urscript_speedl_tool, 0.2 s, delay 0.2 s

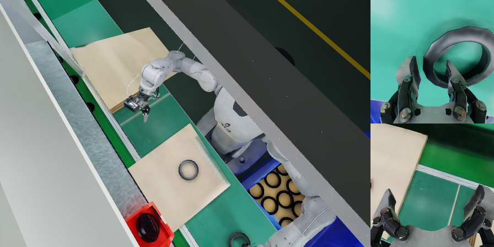R -268 952 343, -47 58 -67, -82 -1 57, 126. L 339 1220 -340, -8 99 -12, -84 0 54, 48. Camera 1239, 0 95 30, 100 0 0

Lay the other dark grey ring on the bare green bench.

speedl(in_tool([0.000, 0.000, 0.000, 0.00, 0.00, 0.00]), a=5) # right
rq_move(0) # right
speedl(in_tool([0.000, -0.003, -0.045, 0.00, -0.01, 0.00]), a=5) # left
rq_move(153) # left
